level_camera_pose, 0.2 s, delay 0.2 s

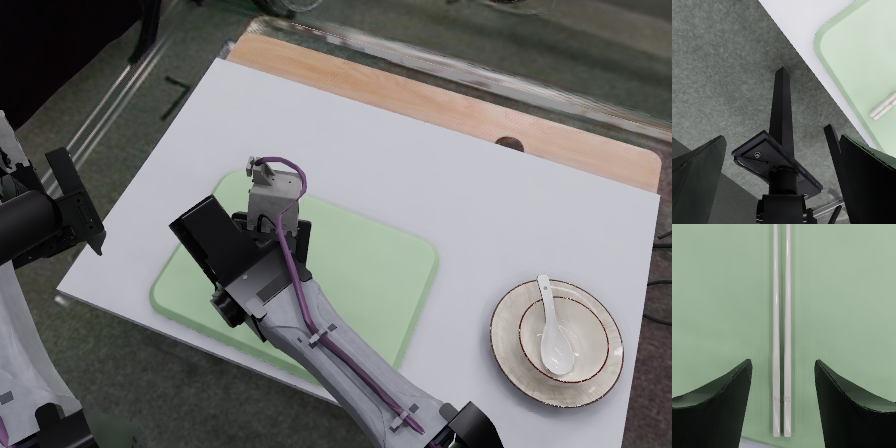R -83 738 333, 10 74 66, 99 1 -16, 46. L -304 578 267, -15 95 26, 86 0 50, 87. Camera 837, 0 88 48, 100 0 0
R479684333510574566599501484046 L424645317485595526586500550087

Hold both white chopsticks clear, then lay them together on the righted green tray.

R479691335510574566599501484046
